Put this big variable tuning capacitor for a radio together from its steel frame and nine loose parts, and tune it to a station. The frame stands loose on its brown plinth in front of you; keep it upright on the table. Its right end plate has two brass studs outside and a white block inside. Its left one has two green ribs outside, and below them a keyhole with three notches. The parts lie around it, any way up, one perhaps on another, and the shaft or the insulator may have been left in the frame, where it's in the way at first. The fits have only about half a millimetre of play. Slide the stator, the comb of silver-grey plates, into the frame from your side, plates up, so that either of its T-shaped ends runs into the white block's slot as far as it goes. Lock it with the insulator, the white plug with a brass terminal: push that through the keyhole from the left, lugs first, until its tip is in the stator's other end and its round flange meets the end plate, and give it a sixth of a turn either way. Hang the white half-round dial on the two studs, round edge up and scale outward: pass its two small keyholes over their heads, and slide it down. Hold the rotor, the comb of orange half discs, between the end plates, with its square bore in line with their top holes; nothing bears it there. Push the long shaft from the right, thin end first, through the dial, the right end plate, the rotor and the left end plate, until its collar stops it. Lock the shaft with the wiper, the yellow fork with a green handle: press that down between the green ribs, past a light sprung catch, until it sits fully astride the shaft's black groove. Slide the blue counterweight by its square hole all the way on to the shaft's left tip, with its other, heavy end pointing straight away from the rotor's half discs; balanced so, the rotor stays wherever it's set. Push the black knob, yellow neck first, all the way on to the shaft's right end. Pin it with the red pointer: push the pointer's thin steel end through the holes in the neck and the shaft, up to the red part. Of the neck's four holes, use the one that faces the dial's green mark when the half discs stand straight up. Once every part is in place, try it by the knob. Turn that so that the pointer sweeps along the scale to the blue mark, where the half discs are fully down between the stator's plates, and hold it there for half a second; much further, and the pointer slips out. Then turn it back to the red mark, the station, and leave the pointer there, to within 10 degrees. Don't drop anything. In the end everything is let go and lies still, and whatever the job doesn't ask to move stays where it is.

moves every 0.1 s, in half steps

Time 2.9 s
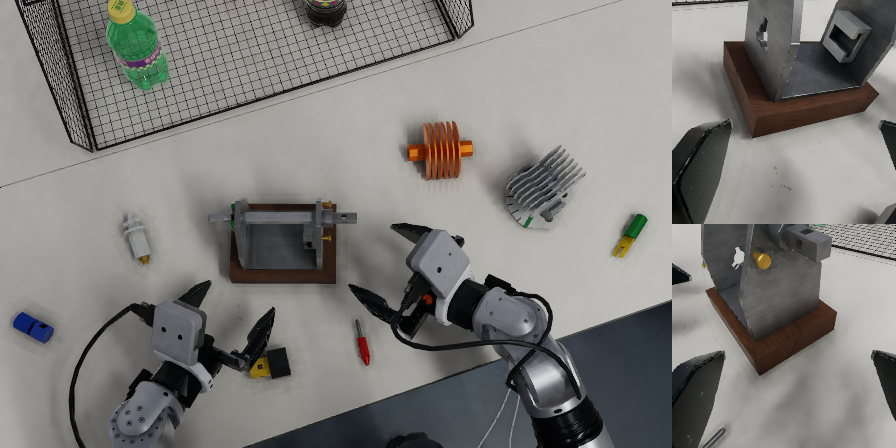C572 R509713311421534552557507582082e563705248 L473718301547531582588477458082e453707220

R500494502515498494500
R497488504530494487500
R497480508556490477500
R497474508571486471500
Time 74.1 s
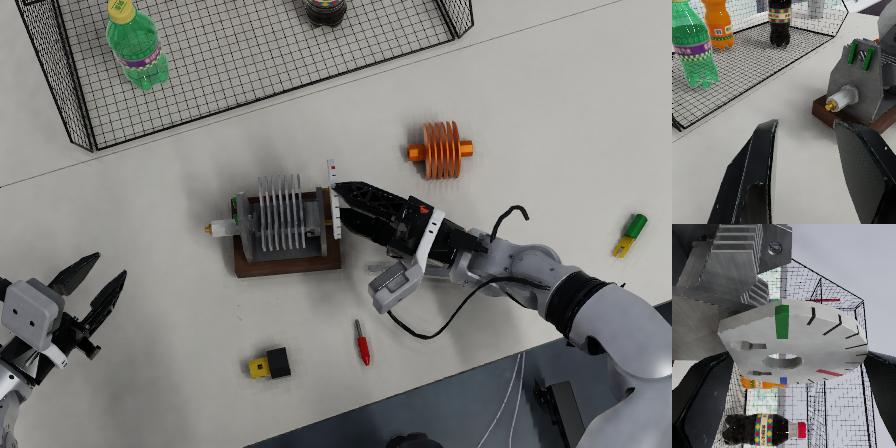C572 R499698323409501541499400500071e567674275 L442699306554519582584501445031e428676226

R496498499
R494500499
hold
hold
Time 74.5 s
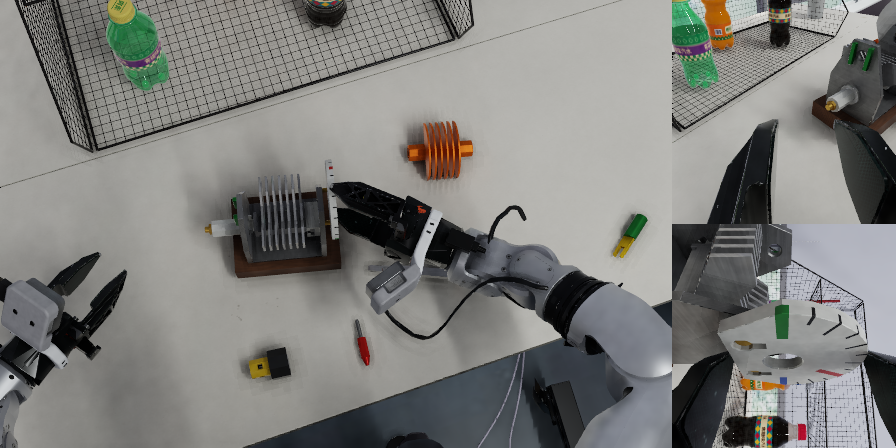C572 R498698323409501541499400500071e567674275 L442699306554519582584501445031e428676226

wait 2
R494498499
R488500498
R488500500
R492498501
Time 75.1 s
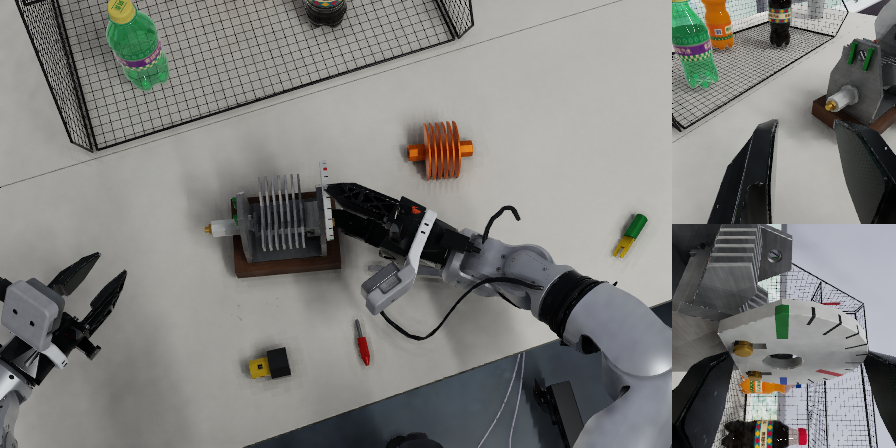C572 R496698323408501540499400500071e566675276 L442699306554519582584501445031e428676226

R498498502
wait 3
R498504500
R500510500
R500516500
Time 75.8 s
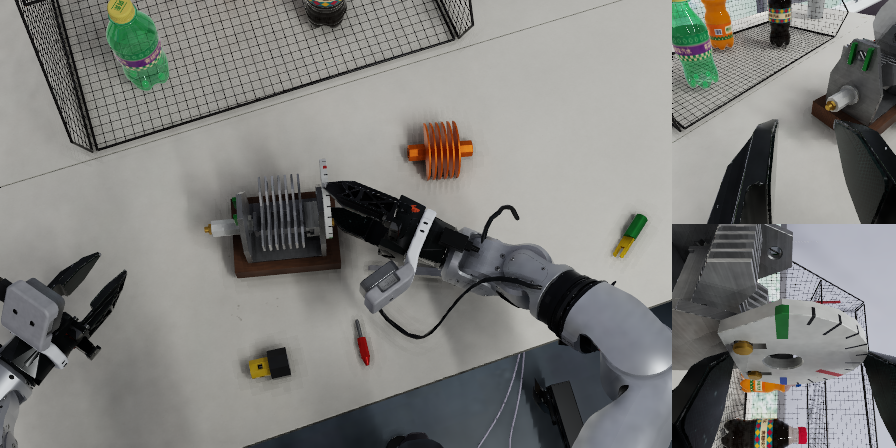C572 R496698323409501541499400500071e566675276 L442699306554519582584501445031e428676226

R500518498
R503518496
R503516496
R503516496
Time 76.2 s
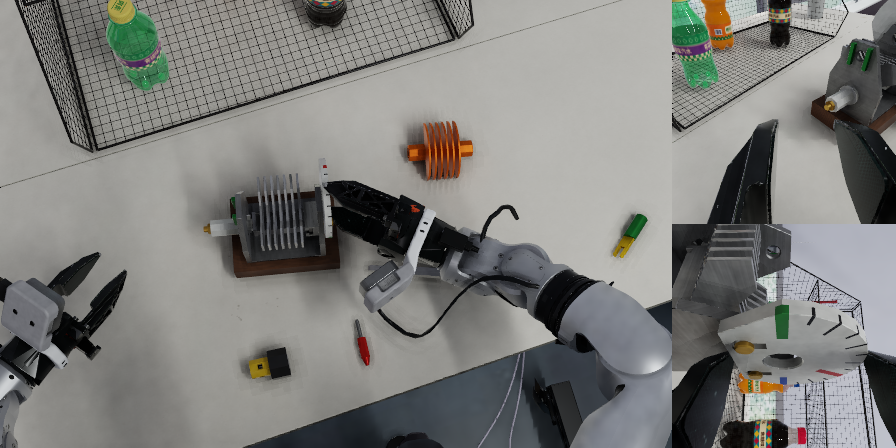C572 R496698323409499540501400499071e565675276 L442699306554519582584501445031e428676226

R503516496
R503516496
R503516496
R503514496
R503514496
R503518496
R503520494
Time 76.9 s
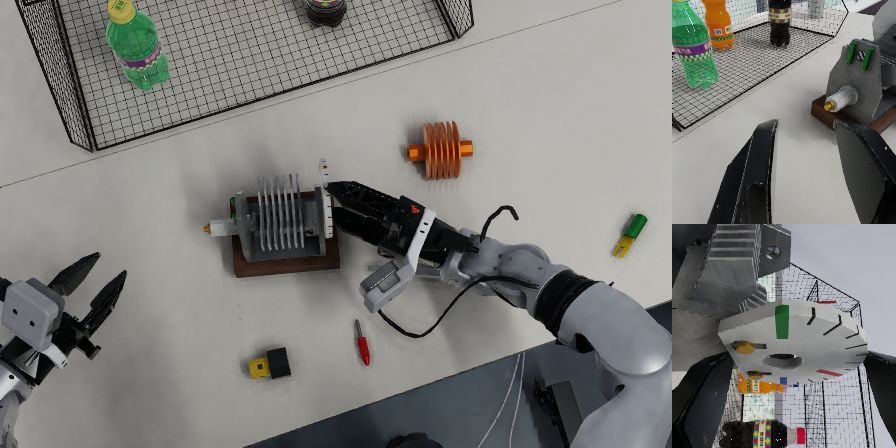C572 R496698323409498540502400499071e565676276 L442699306554519582584501445031e428676226

R503520494
R503518496497500493490
R503518496497500493490
R503518496497500493490
R503518496497500493490
R501518496497500493490
R501518496497500493490
R503518496497500493490
R503506496
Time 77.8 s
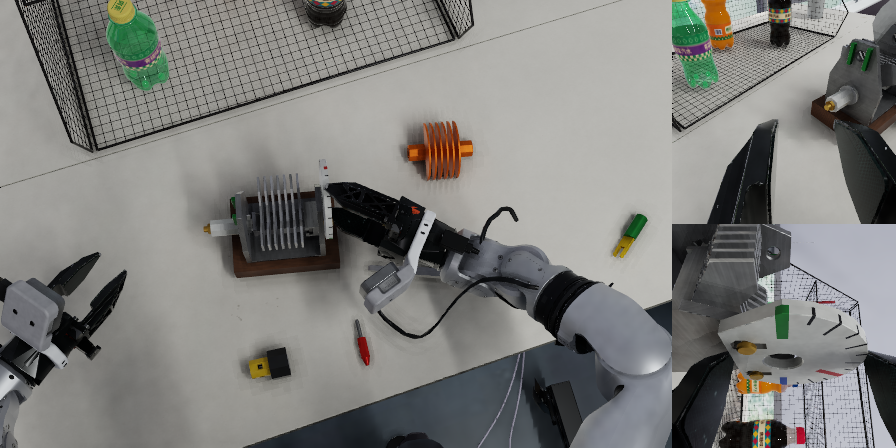C572 R496698323409498540502400499071e565676276 L442699306554519582584501445031e428676226

R505494497
R503494496
R506488499
R504490501
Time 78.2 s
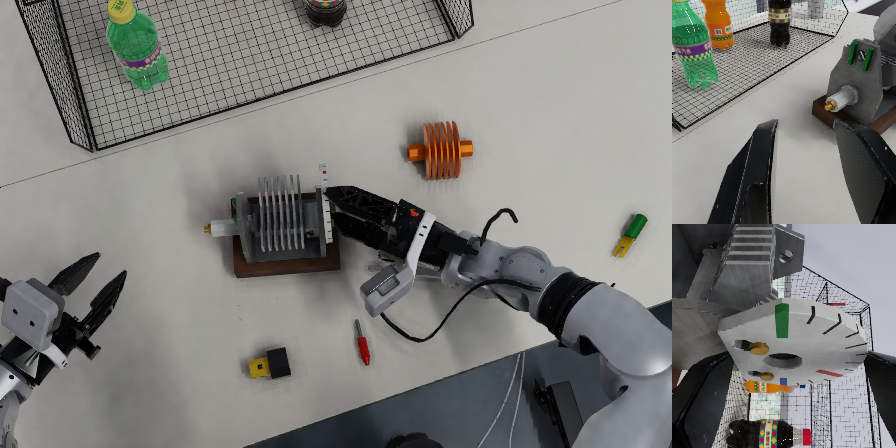C572 R496700322408503540497400500071e566675276 L442699306554519582584501445031e428676226

R504492501
R504494503
R504496503
R504496503
R504496503
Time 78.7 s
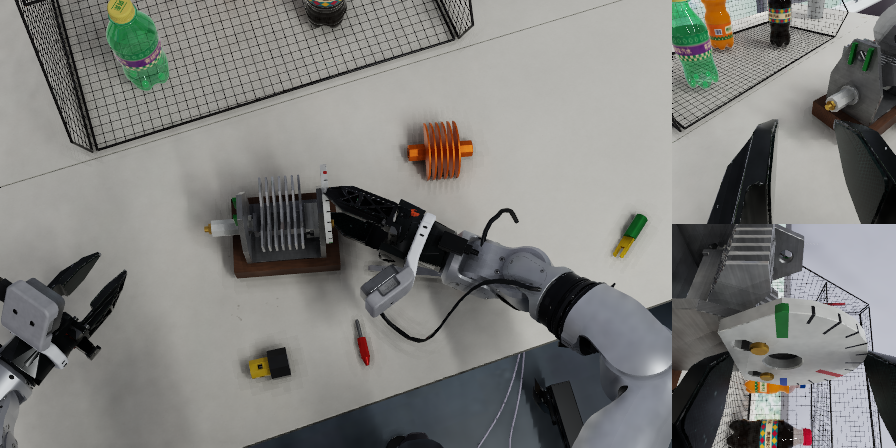C572 R496700322408503540497400501071e566675276 L442699306554519582584501445031e428676226

R504496503
R504496503
R504496503
R504496503
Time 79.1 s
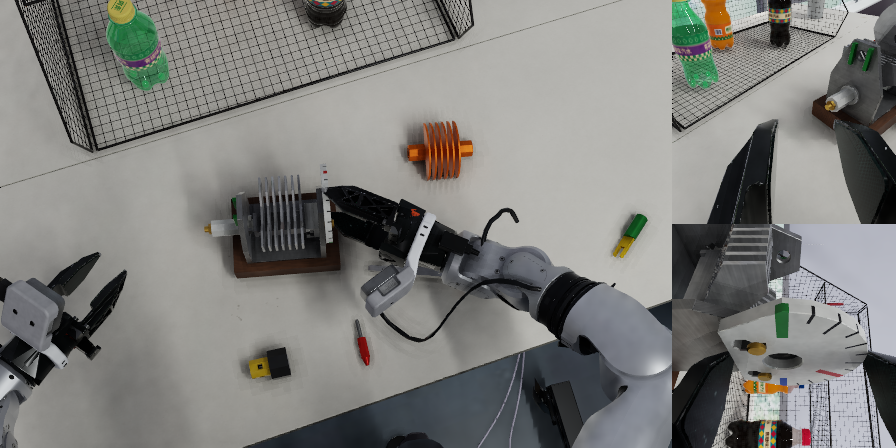C572 R496699322408502540498400500071e566675276 L442699306554519582584501445031e428676226

R504498503
R502498502
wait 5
R502504498502502502490
R505508497502504502490
R503508496
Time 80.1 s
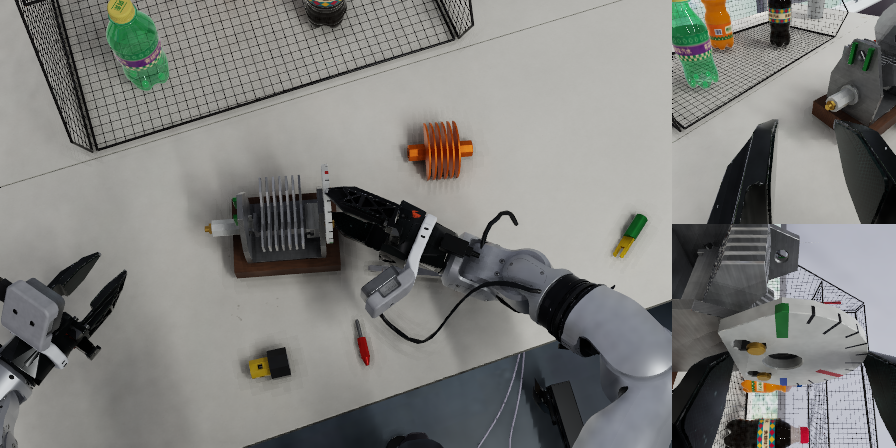C572 R497699322409500541500400499071e566676276 L442699306554519582584501445031e428676226

R501508496
R501506496
R501506496
R501506496
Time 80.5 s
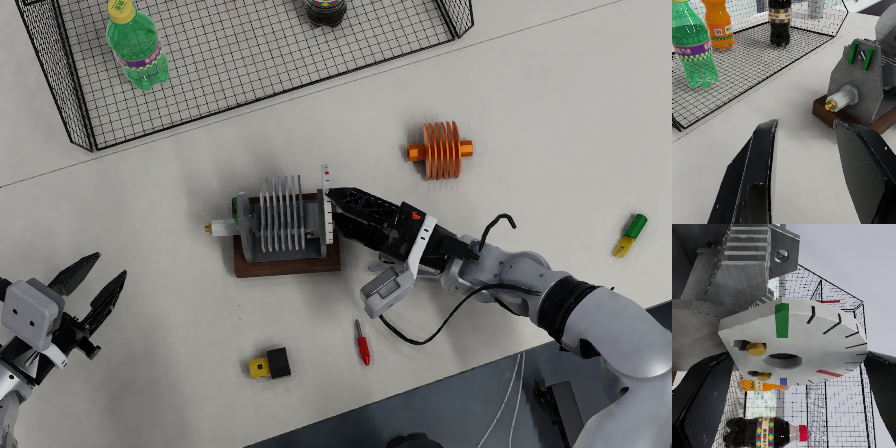C572 R497699322409500542500400499071e566676275 L442699306554519582584501445031e428676226

R502506498
R502506498
R502506498
R502506500
R502506500
R500506500
R500504498
R500506498
R500510498498502498490
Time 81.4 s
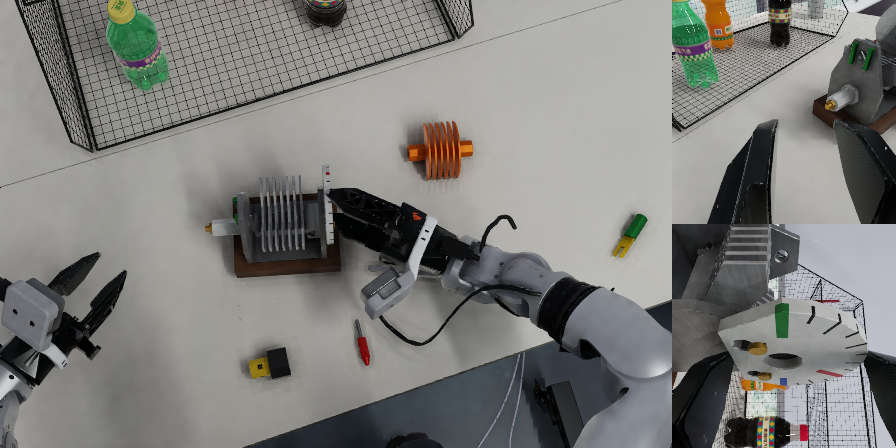C572 R497699322409499542500400499071e566676275 L442699306554519582584501445031e428676226

R500508500
R500506500
R500506498
R500504498
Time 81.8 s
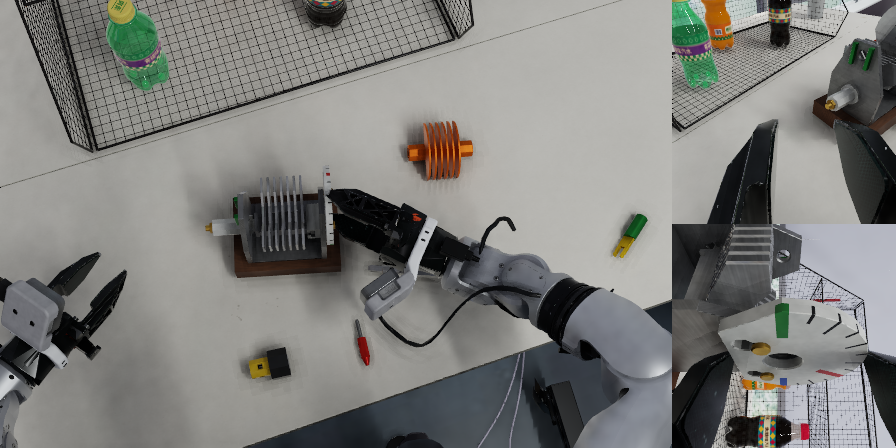C572 R497700322409500542500400499071e566676275 L442699306554519582584501445031e428676226

R500504498
R500504500
R500504498
R500504500
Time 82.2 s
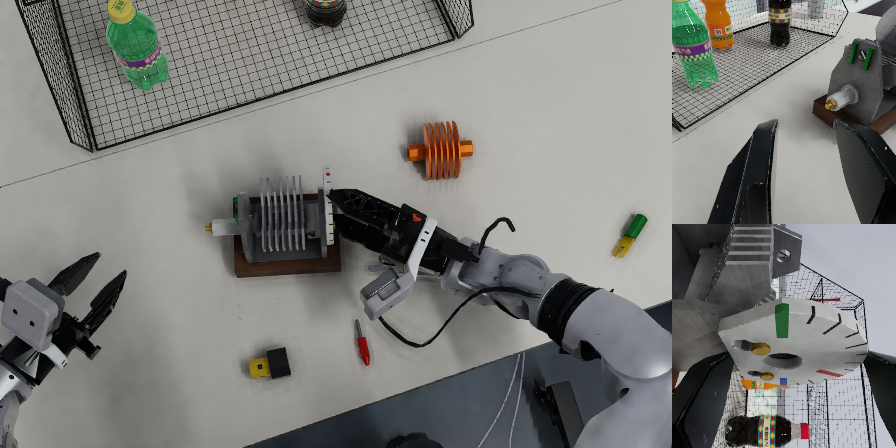C572 R497700322409500542500400499071e566676275 L442699306554519582584501445031e428676226

R500504500498500500514
R500504500498500500505
hold
hold
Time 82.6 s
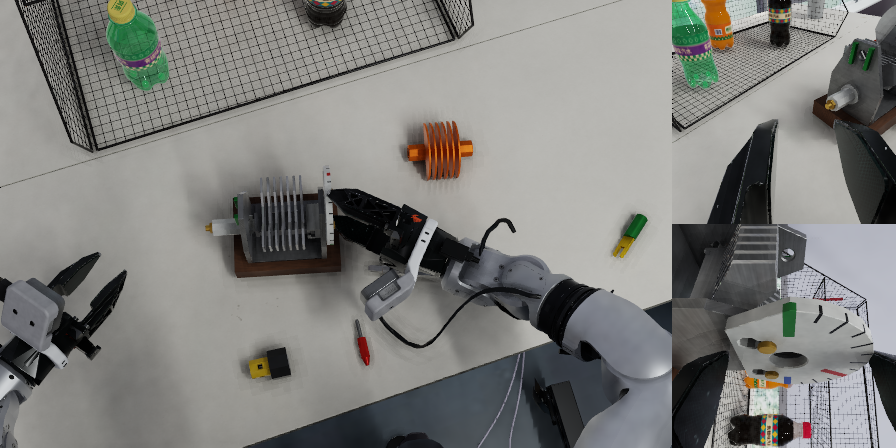C572 R497701322410500543499400500077e567676275 L442699306554519582584501445031e428676226

hold
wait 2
R507498495
R518498491
R530494487503504505500
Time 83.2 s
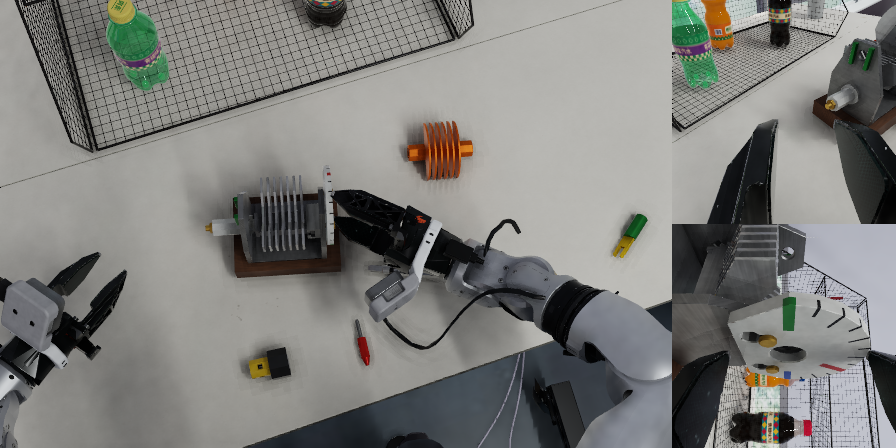C572 R499701321410502543499400501076e568676274 L442699306554519582584501445031e428676226

R537490484507508509500
R547458483515520531500
R557434485523530546500
R575420490525544559500
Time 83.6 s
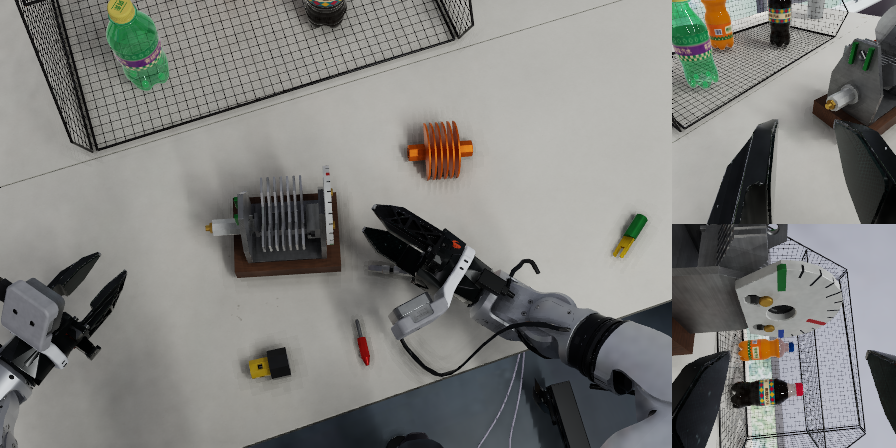C572 R509699318418487555513401496076e574677268 L442699306554519582584501445031e428676226

R582414491524552565500
R592418496517558570491
R596426497513560571491
R597442499503560569489
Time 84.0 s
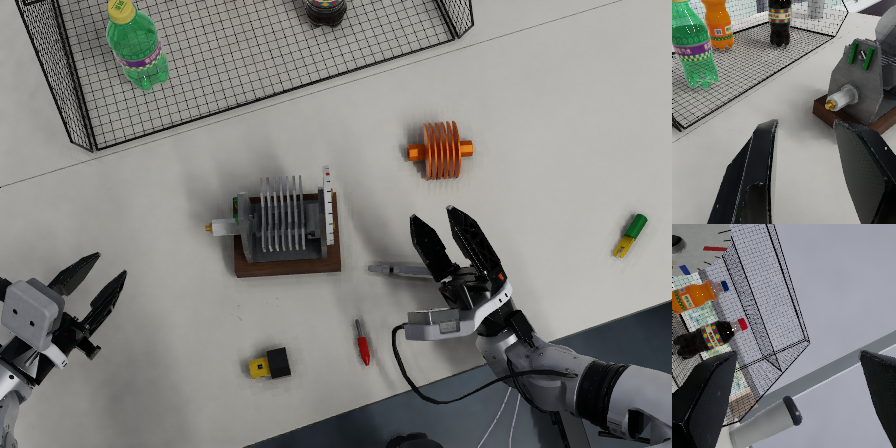C572 R525690317452458577545413481066e578682261 L442699306554519582584501445031e428676226

R596454497497558570493
R598466497489558569490
R598476495485556569493e498540459
R598486497479554568490e497542455
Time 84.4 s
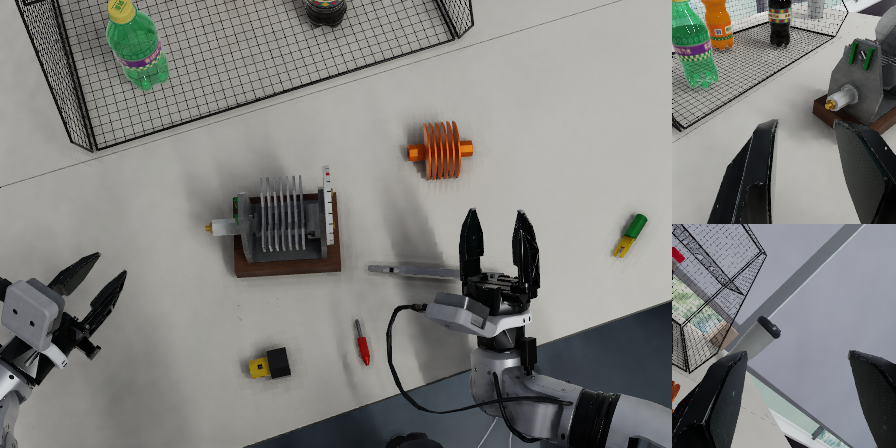C572 R540688317494457590565430471056e578687256 L442699306554519582584501445031e428676226

R598490497479552568493
R595496499476548565490
R595510499469546566493
R593524499465542567492e483534469
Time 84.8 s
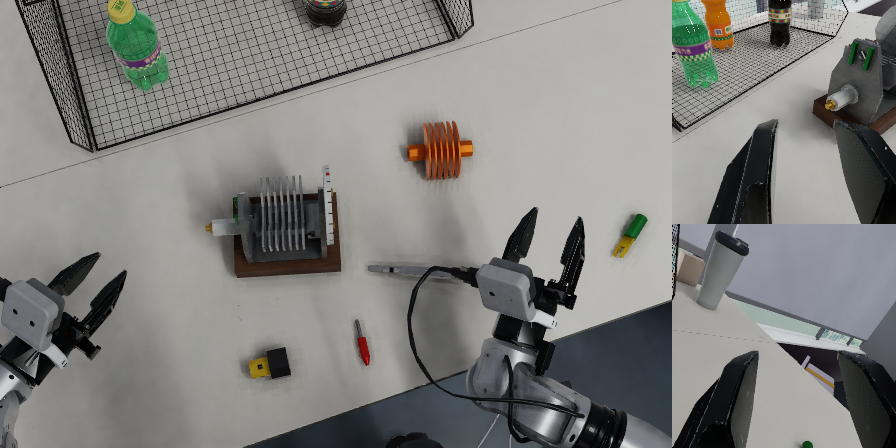C572 R558692317538486591579454460043e577693249 L442699306554519582584501445031e428676226

R591534498463540569495e478536472
R593544501463538567500
R590548504463534565500
R590570504459532566500
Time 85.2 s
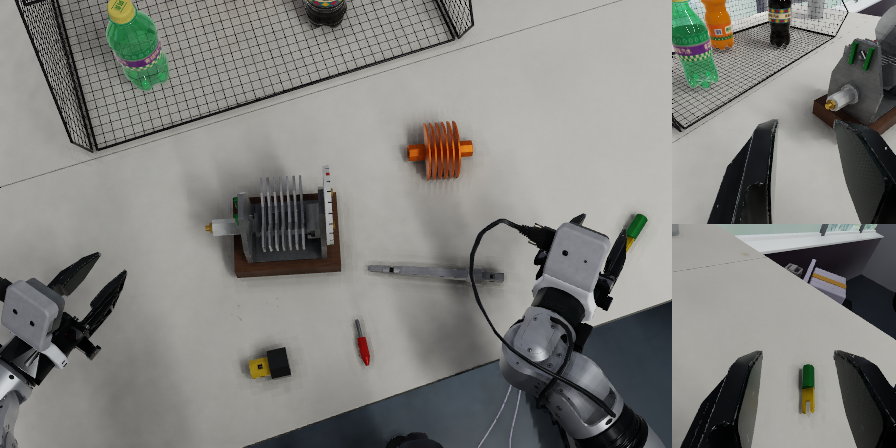C572 R573702317554528579584477451040e574697247 L442699306554519582584501445031e428676226

R588580506458530570500
R576584508463524565500e497498520
R565584510466522559500e496494526
R548566514477516541500
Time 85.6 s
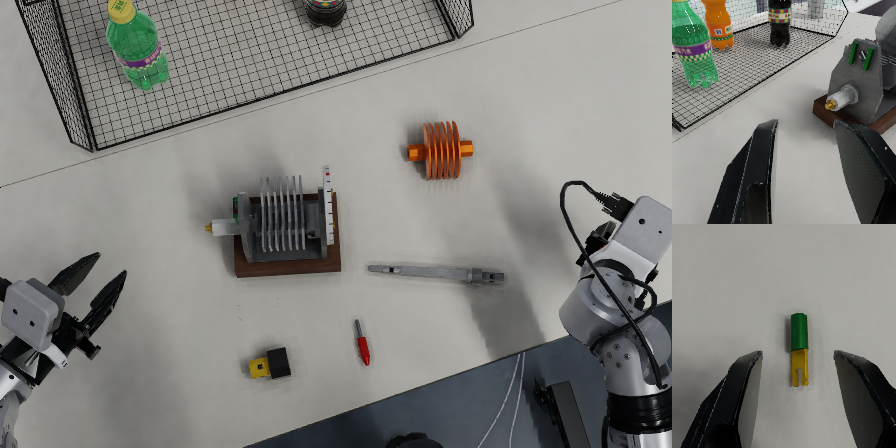C572 R584717319546564561581497441040e573697249 L442699306554519582584501445031e428676226

R536550514484510526500
R521522509493504509500
R514502504
R508492501
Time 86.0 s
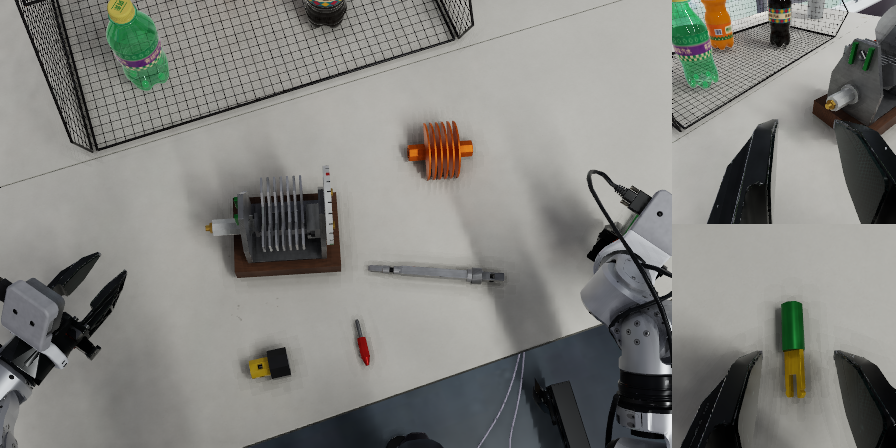C572 R587724320542572556579501439040e573696252 L442699306554519582584501445031e428676226

R506488503
R504488503
R506488503
R504488503
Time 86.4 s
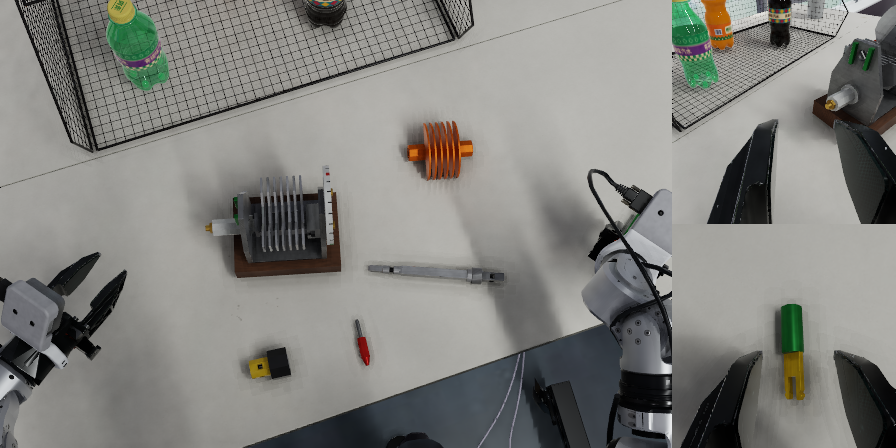C572 R587723320542571556580501439040e574695252 L442699306554519582584501445031e428676226

R502492502
R502494500
hold
hold
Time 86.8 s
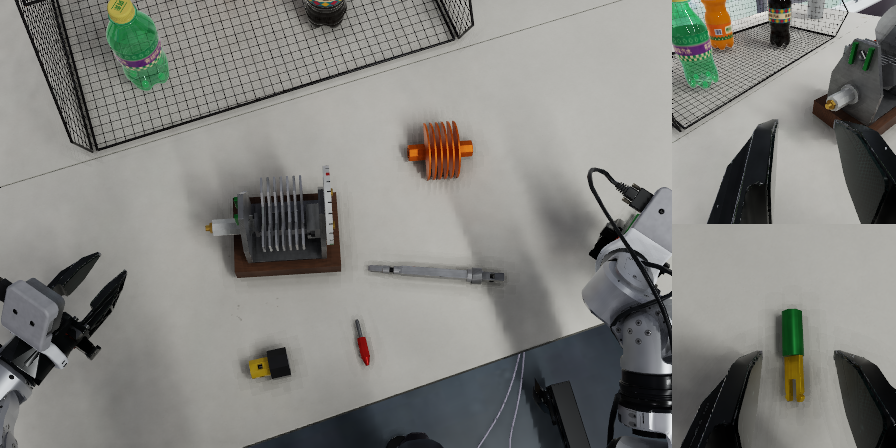C572 R588722320542571557580501440040e574695252 L442699306554519582584501445031e428676226

hold
hold
R505510509500498498500
R508518515498496498500
R511524518497496495500
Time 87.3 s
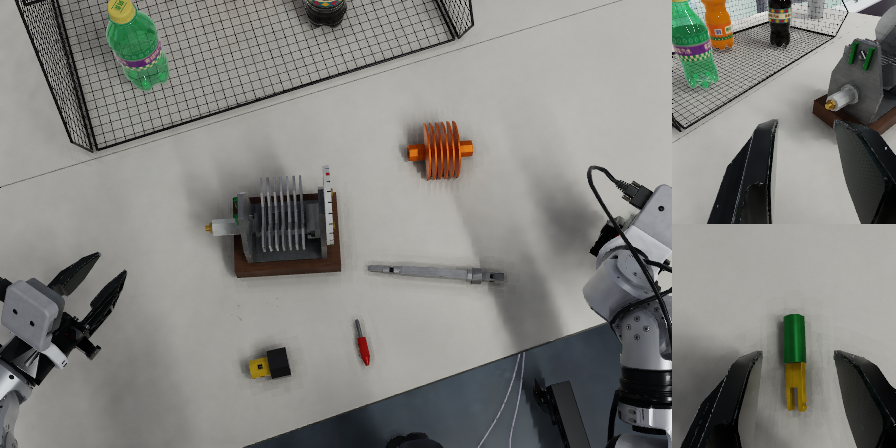C572 R588723322542570557580500440040e574695253 L442699306554519582584501445031e428676226

R510522514497498495500
R507516507
R505512507
R505512509
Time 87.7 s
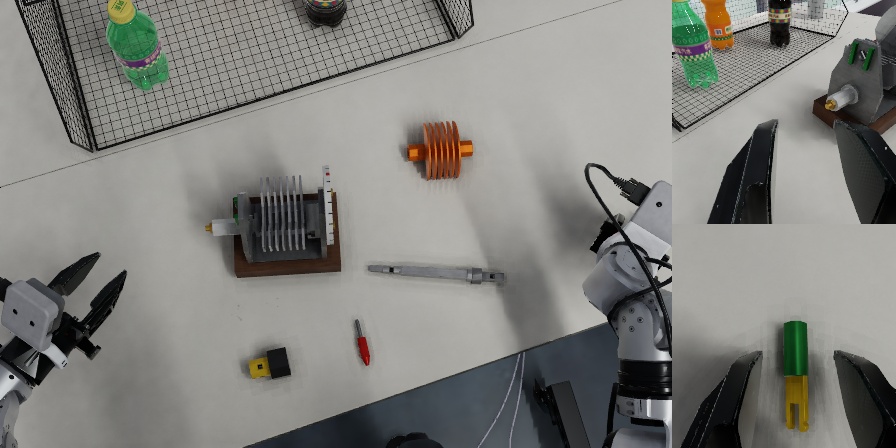C572 R589726324543570557581498441040e573694254 L442699306554519582584501445031e428676226

R506514511
R509516509
R509512507
R505508505500500500461
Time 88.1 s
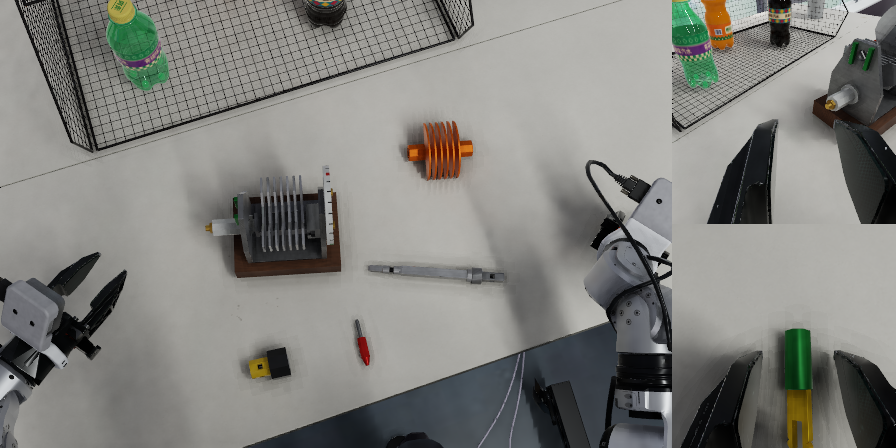C572 R590728325543570557581498441033e573694256 L442699306554519582584501445031e428676226

R504504503500500498460
R502502502500498498475
R500502502500498498487
R500502500500500500487
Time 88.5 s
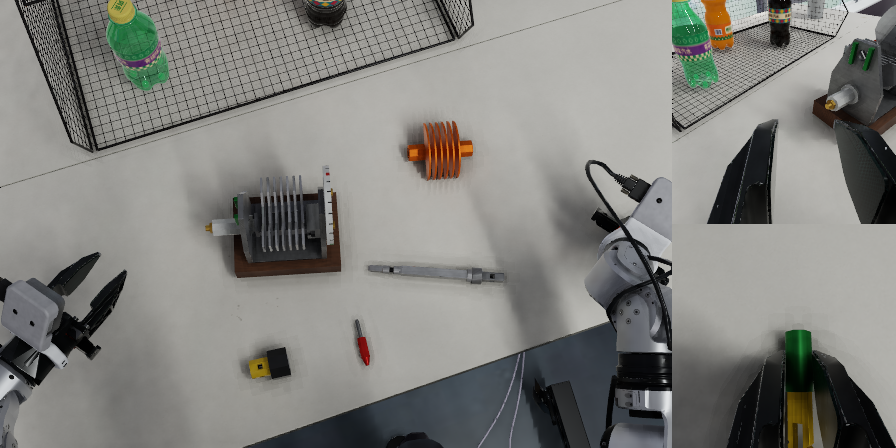C572 R590728325542570557581498442014e573694256 L442699306554519582584501445031e428676226

R502502500498500500487
hold
hold
hold
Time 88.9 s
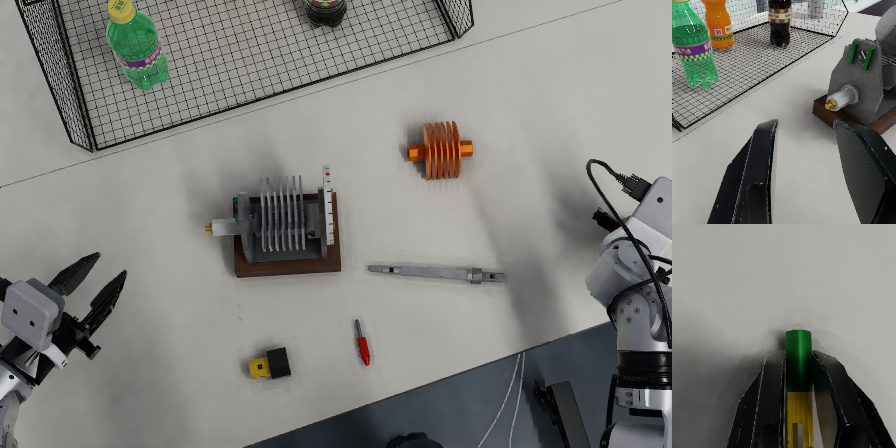C572 R591728325543570557581498441014e573694256 L442699306554519582584501445031e428676226

hold
R498488500
R498476498
R497450483504486503490
R497430469507470505490
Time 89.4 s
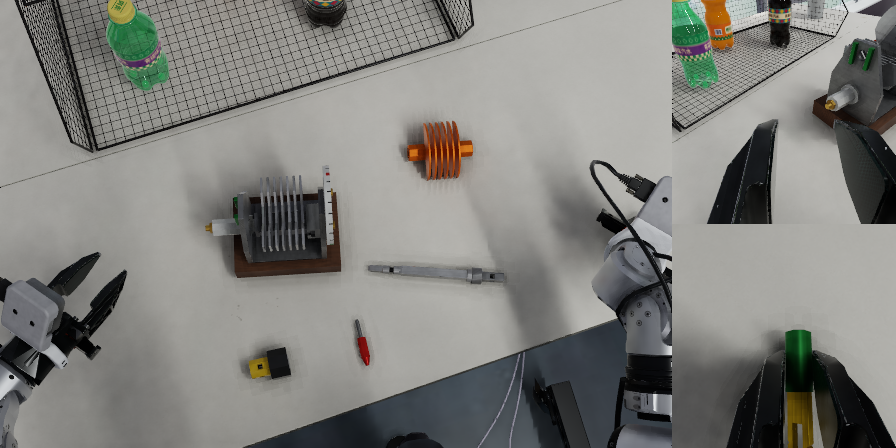C572 R591725324542571557582497443014e574693255 L442699306554519582584501445031e428676226

R467418442511446510490
R426416428512428514490
R387422423516418517490
R367426430516416517490
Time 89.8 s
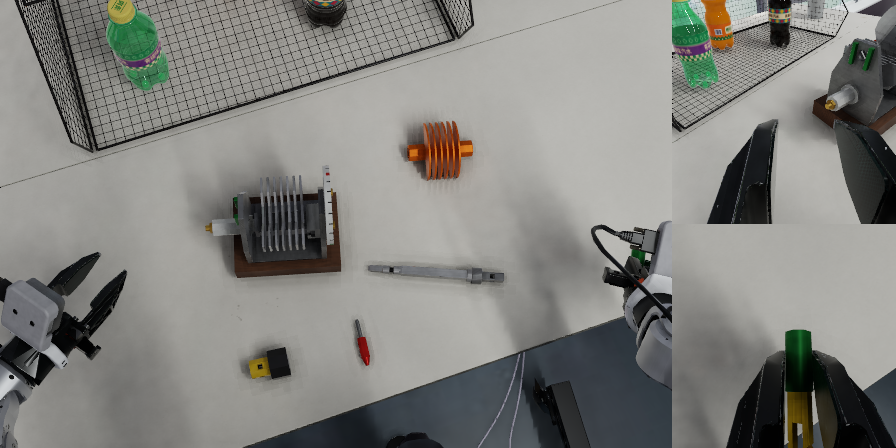C572 R581713309510570570598504482014e584686238 L442699306554519582584501445031e428676226

R356440437516418515490
R354454440512420512490
R351472446511424510490
R352484450507428505490
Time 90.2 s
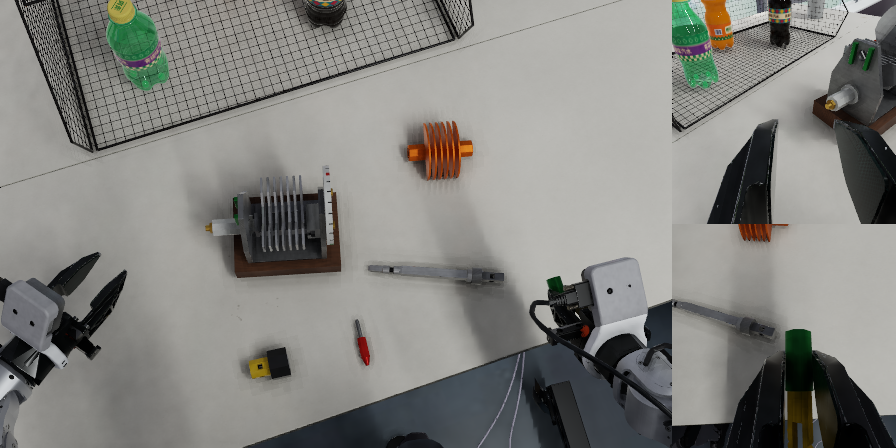C572 R555706299470564570594510531014e585685232 L442699306554519582584501445031e428676226

R351498458506432503490
R346508459502434502490
R347518466498436500490
R349522468498440500490
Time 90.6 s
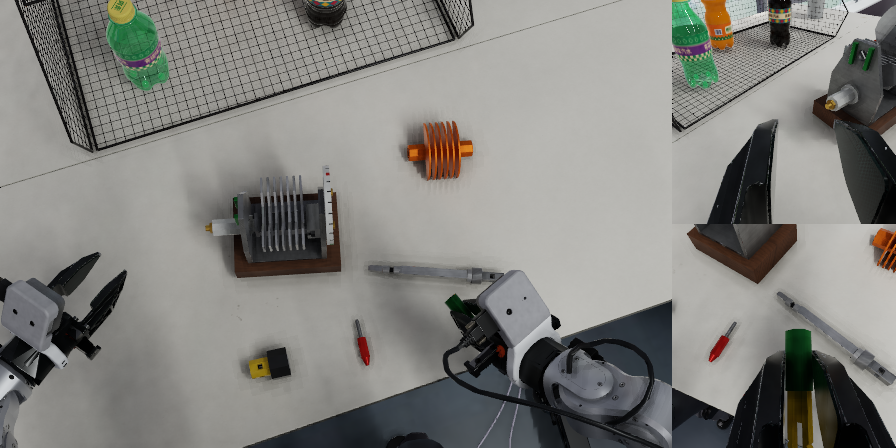C572 R527704294443561555574508567014e582688244 L442699306554519582584501445031e428676226

R349534470494442497490
R350538474495444495490
R355546483493446491490
R359552486496448487490
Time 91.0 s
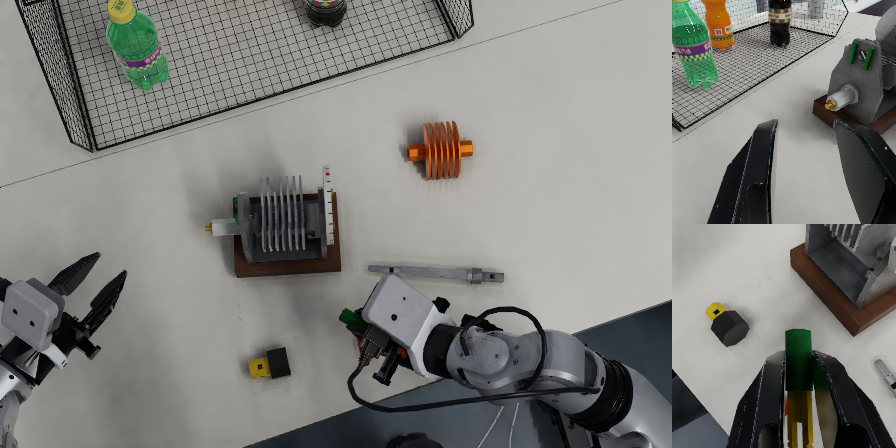C572 R500707291428561533545505589014e569691263 L442699306554519582584501445031e428676226

R361560494497450483490
R360562500499450484490
R371562510501454484490
R380560515504458486490
